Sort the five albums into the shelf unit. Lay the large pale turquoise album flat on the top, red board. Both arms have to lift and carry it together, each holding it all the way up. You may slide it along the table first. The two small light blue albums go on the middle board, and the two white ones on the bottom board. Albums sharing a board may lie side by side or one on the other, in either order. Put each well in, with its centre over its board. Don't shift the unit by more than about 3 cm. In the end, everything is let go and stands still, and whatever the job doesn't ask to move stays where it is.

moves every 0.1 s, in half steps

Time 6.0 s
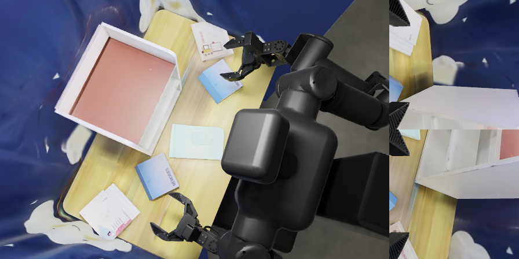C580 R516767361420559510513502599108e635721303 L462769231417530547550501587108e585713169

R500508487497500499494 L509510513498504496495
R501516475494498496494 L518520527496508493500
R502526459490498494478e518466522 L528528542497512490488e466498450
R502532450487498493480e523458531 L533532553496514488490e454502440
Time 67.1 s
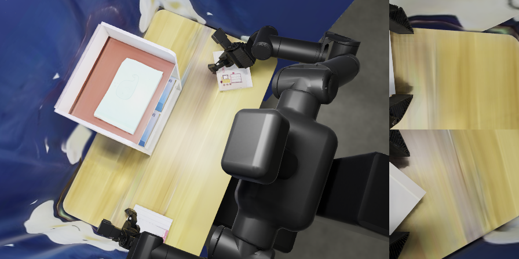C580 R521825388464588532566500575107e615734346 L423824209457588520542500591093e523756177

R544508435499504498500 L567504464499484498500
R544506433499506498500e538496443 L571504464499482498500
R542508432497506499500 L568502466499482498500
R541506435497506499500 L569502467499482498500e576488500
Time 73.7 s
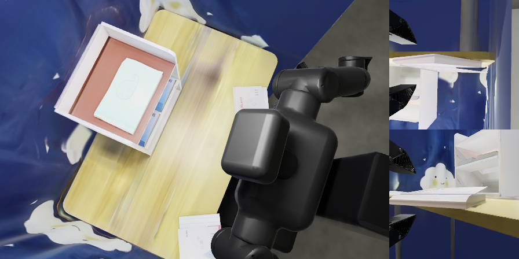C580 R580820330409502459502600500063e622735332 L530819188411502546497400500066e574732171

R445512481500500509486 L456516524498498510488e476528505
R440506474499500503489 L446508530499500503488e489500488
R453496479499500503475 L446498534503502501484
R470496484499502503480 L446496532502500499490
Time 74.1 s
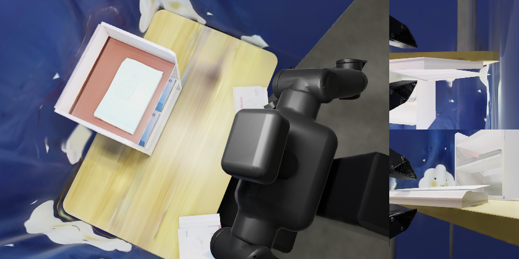C580 R569821326409500458500600500043e621737330 L520821194411501546499400500052e572735171

R487498491500502500463 L465496520500500500472
R496498496500502500471e504494507 L483496506499500503476
R500498500500500500478 L496500500498500501464
R504504498499498498486 L497500499500500500475e494500492
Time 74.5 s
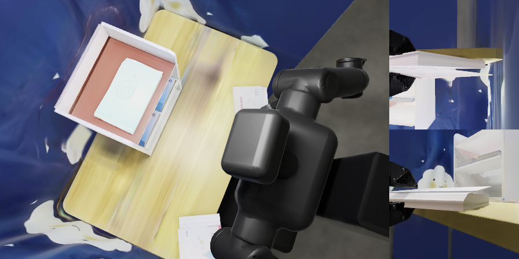C580 R568820325409499459499600500022e622736331 L516820195411500546500400500025e572734171

R502504499499500498486 L499500498500500500483e494500492
R502504499501500497486 L498500501500500500483
L498500501500500500483
R502488499
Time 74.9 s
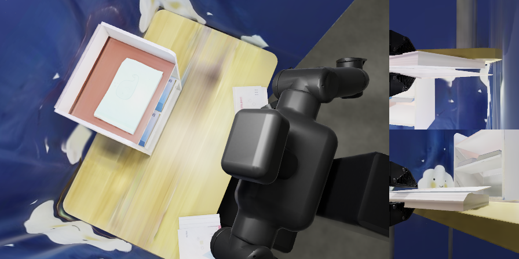C580 R568820325409500459500600500022e623734331 L516821195411500546500400500025e572734169

R502472499
R498450501 L500478500
R492434502 L500456500
R467446506499508503490 L500450504
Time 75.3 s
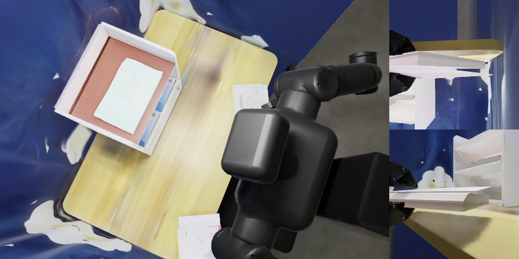C580 R566812326408501460501600501022e629726332 L516816196411500546499400500025e574730167

R445466507499516503490 L499454512500502500490e511456470
R438474507497518504490 L498460514e503464471
R436476506497518504490 L498476537500508500490
R430478508499518503490 L494490559500512500490
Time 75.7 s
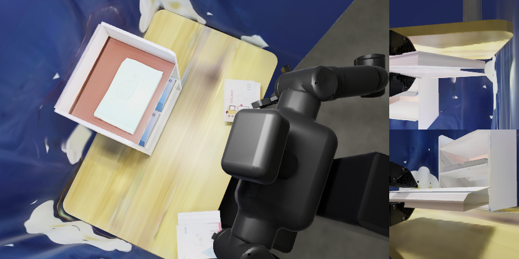C580 R554809327404502471501600501022e632723328 L515810201413501549499400501025e575724163

R426478508499518503490 L488492569501512502490
R449482506497512504490 L489494546503508501490
R449482506497512499490e505502470 L489494548503508501490
R436484510496516493490e508498462 L489496562501512502490
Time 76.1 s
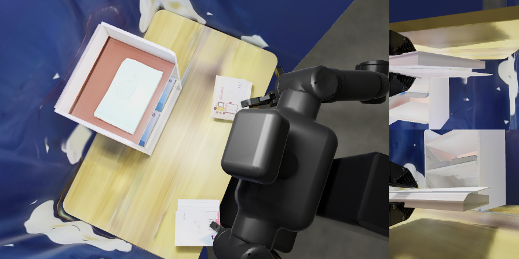C580 R542807329402505481505600500022e633723323 L513810212417502556499400501025e575724164

R424472514496518496490 L483492573502514504490
R450478507496512497490 L487494549501508502490
R449478506497512495490 L488494551503508501490
R437480509496516488490 L489496562501510502490e485514496
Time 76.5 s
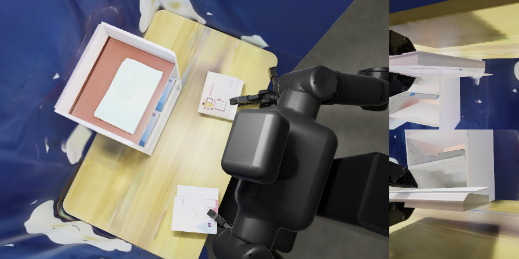C580 R531805330401512490512599497022e634723317 L511810224421502561499400501025e574726164

R425470511495518491490 L483492573502512504490e480518497
R450476507496512496490 L489494553503510501490
R460478505496510497490 L489492553502510499490
R456484506496510493490e501498502 L487494563499512498490
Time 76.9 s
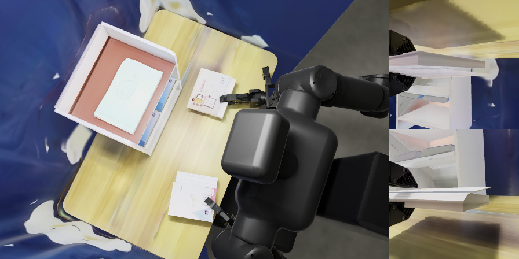C580 R521803332402519499519598494022e634723312 L508810235426502567498400502025e571729164

R449478506496512496490e500498504 L484490575502514499490
R465482497496506497490 L489490550502508499490
R484488495 L489490548501508497490
R494490501 L487494563499512494490
